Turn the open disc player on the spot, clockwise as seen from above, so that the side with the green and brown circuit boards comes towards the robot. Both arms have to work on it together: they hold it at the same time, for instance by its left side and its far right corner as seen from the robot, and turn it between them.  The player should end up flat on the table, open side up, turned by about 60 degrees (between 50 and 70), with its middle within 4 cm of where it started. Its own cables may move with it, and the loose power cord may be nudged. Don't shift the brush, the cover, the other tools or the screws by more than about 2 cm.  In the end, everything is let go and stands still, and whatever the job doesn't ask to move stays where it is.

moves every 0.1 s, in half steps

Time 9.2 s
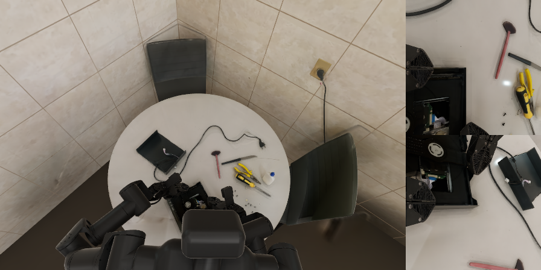C560 R516802327451571550585527544003e571755219 L487803342560574530545499411003e395735262

R504506484498512502498 L513498507502512500498e505502514
R502506484498510500498 L513498505502512500498
R504508484498512500498e504490478 L514498505502510498498
R504508484498512500498e508490477 L514500505502510498498
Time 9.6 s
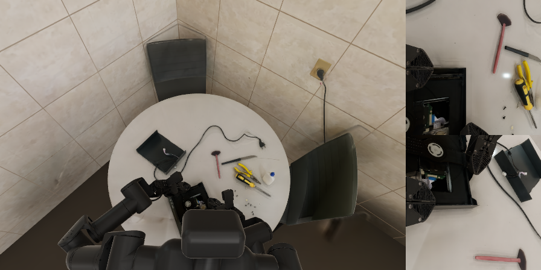C560 R517802325455571555589528537003e569753214 L489803343563573526538500408003e396735265

R504508484498506500498 L512500501500508500498
R501508486 L506500499
R499508490
R499508490
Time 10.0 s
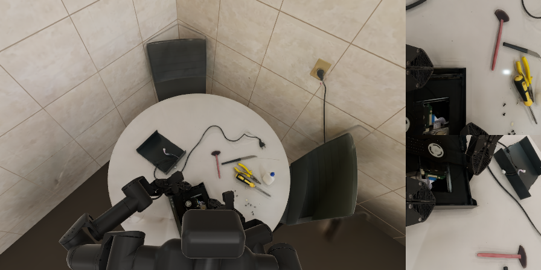C560 R518802324456570556590528535003e569752212 L490803343564573524536500407003e396735266

R499508490
R499508490
R499508492
R499508492
R499508492
R499508492
R499508492
R499508492
R499508492
R499508492
R499508492
R499506492
R499506492496500498514 L502500500500500500514
R499506492496500498512 L502498500500500500512
R498498498498500500517 L500496500500500500518
R501488508502502502511e521500508 L500492500500500500511
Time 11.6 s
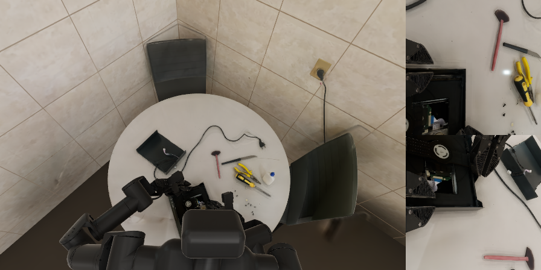C560 R517803322456572553589529534017e569752212 L490803343563574524536500407016e396735266

R503480508502502500507e525502512 L502484500500500500507
R509476509 L502476500
R511458513506500499508 L496460502504502496509
R515448515508502501508 L490450505503502494508
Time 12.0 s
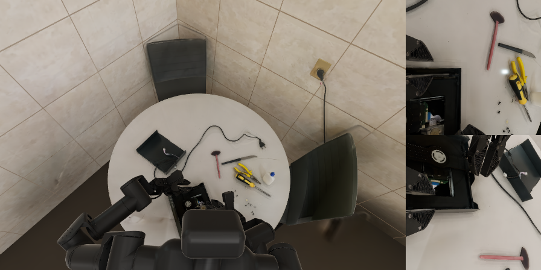C560 R518798322456571554589529535024e572752214 L489798343565573524536499407024e395733266

R532434525510504503519 L472438505503500494519
R547426530510504503515e527502514 L460428504505500491516
R558428537512506501519e538502521 L452432506505500491519
R566436538514506499512 L452440504505500491512
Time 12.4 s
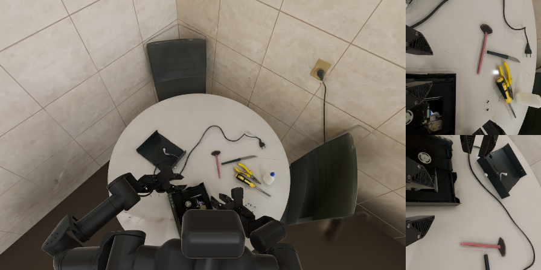C560 R525785327455567559589529535044e576753216 L482785344569568526536499407044e388726262

R549454528510504499508 L464456503503500494508
R534464521506502499500 L474470500e486480483
R515478515 L490482499e497496490
R509486511e517498506 L498490500
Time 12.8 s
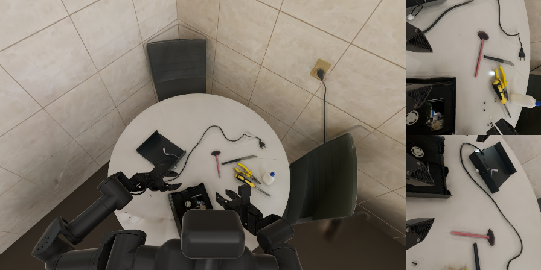C560 R530780329455565561589529535049e577753217 L477780344570566527536500407049e385721260

R503494506e518496502 L504496498
R509498507 L504496498
R505496506 L504496498
R505494506
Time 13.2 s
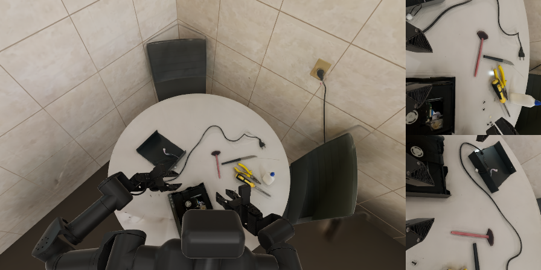C560 R530780329456565562589528535049e579753218 L477780344570566527536500407049e385721259

R502494504
R502496504
hold
hold
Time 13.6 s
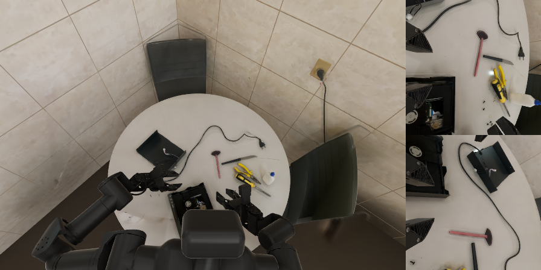C560 R530780330456565562589528535049e579753218 L478780344570566527536500407049e385721259

hold
hold
hold
hold
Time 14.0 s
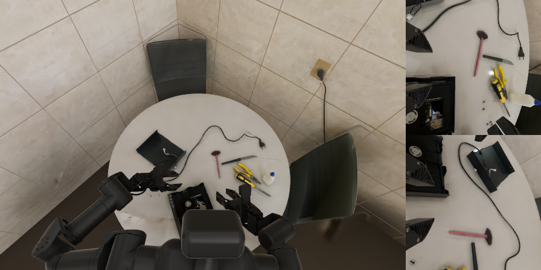C560 R531780330456565562589528535049e579753218 L478780344570566527536500407049e385721259

hold
hold
hold
hold
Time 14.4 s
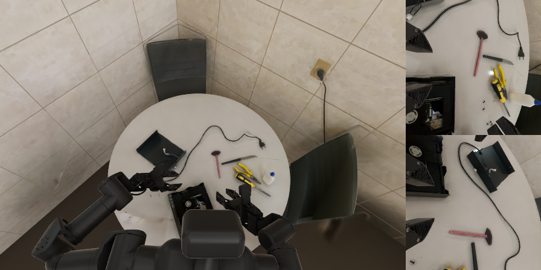C560 R531780330456565562589528535049e579753218 L478780344570566527536500407049e385721259

hold
hold
hold
hold
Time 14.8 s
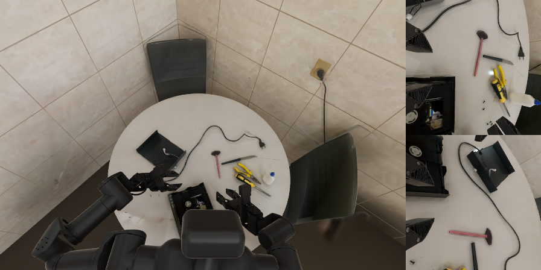C560 R531780330456565562589528535049e579753218 L478780344570566527536500407049e385721259

done
